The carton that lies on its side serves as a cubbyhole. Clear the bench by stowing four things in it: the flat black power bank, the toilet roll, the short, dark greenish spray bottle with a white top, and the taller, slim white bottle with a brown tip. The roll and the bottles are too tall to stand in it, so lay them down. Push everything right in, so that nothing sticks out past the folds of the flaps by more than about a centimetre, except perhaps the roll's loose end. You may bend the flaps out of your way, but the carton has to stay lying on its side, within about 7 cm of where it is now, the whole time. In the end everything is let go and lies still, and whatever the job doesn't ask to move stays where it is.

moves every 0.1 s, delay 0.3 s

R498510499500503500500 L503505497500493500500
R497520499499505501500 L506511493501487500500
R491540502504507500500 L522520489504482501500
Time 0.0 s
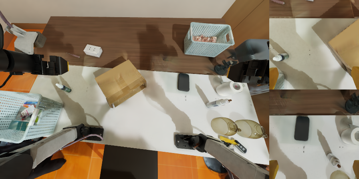C570 R596577293505587549600500491094 L419578308504588547600500490094

R487553506510509498500 L535524484507479502500
R482566505515509497500 L546529482510478501500
R482571506518510497500 L547530484513476500500
R482573506519509497500 L548530486519476500477
R483574506518508497500 L549528487525477500477
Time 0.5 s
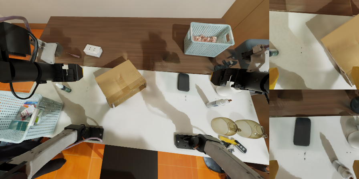C570 R591596297508581558599500488094 L434589303500587549600501499094

R484567506513507498500 L550524487533479499466
R485559506508505498500 L552519489540481497477
R489539507505503499500 L556521489543485496463
R492527504502501500500 L559524488546488496473
R496511503 L559530489542492497465
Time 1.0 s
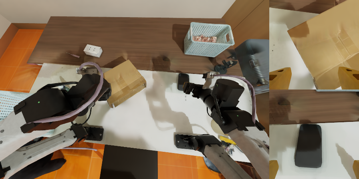C570 R580626303512563577599500485094 L462606293494572569600501508049

R498502502 L560534491539495497477
L553534496530497497495
R501498502 L553530499523499494500
R500498502 L542516502516501493500
R500498501 L531510501512501496500
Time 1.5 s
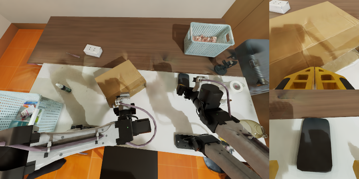C570 R578634304511562577599499486094 L484626286487541590599507512000

L519499501508501498500
L515494500507502497500
L511491500506502498500
L510491500505502498500
L510492500505502498500
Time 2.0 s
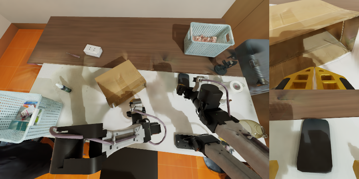C570 R578634304512561578599500485094 L495636286486529595599504513000

L509493500504502499500
L508495500504501499500
L505497500
L502499500
hold
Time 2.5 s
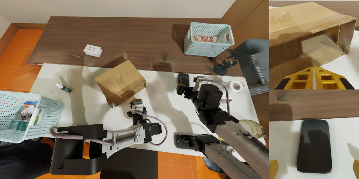C570 R578633304513561578599500484094 L497634286488526596599502512000

hold
hold
hold
R502505502502501498500 L496503504498502508500
R504511504503502497500 L491505509497504516500
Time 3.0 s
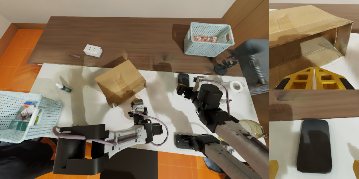C570 R578633304513561578599500484094 L498634286488524596599501512000

R505523508505503496500 L482509520497504518500
R505533511506503495500 L473508530496503517500
R503537508505502495500 L472489534497501512500
R503539504502501496500 L474475530497501510500
R502535501500500496500 L480463524497501507500
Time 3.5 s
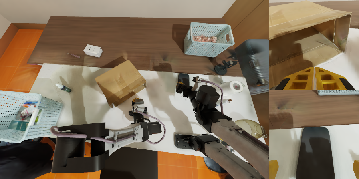C570 R579636309515549586598501482094 L497638290491524597600502509000

R501532501498500497500 L482458520497501505500
R501524499497500497500 L484465517498501501500
R501517499498500498500 L484474516499500497500
R501509500 L486489511
R501508499 L489498506497501502500
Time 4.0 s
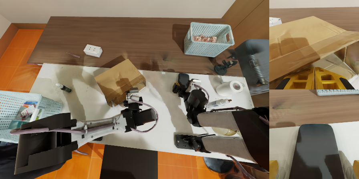C570 R579647311517544588598501481094 L492624300490523597599502510000

R501506499498499498500 L492501503497501502500
R501504499 L493501502
R501505499498499498500 L493501502
R501505499498499498500 L493501502
R501504500 L495500502
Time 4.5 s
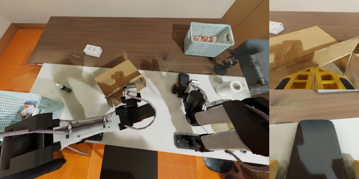C570 R579648311517543589598501481094 L490621303489523597599502511000

L498500501
hold
hold
hold
hold
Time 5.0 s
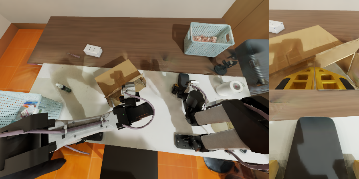C570 R579649311517544588598499482094 L489621303490525596599502510000

hold
hold
hold
R500499501500501500462 L505498494501499493500
R500499501500501500462 L511497488502497486500
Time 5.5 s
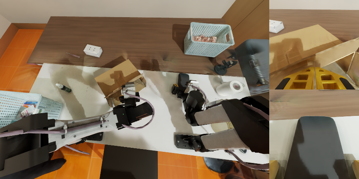C570 R579650311516544588598499482094 L489621303490525596599503510000

R501491500501502501483 L517495472495501488500
R502483499503503501484 L526492458488505489500
R489475488504504502484 L503483456476514494514
R477467479507506503484 L477475460467520496505
R458464468510505505490 L451472473461523498512
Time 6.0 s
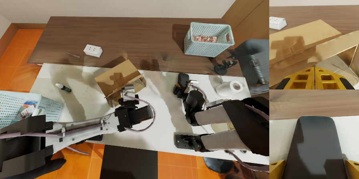C570 R579649310517546587598498482073 L488622296489532594599509508000

R452463465513506507490 L441483484459524502510
R446470461512506509490 L438500498459523505521
R445475459512507511490 L442508504460523505513
R440477461510504509490 L443509511464521504517
R431473465511502510490 L445502517468520501511
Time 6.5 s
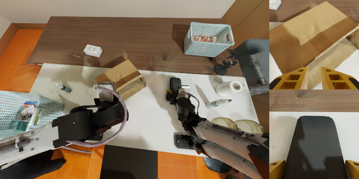C570 R556644296508548588600497493073 L464609290505569572600500493023

R423476469509490506490 L441500521473518500515
R419483470506479502490 L436502524475516500511
R418487473504472500490 L430505522476514501512
R414490475503467498490 L425504522478512501507
R412491481503467499490 L421502521480510501500
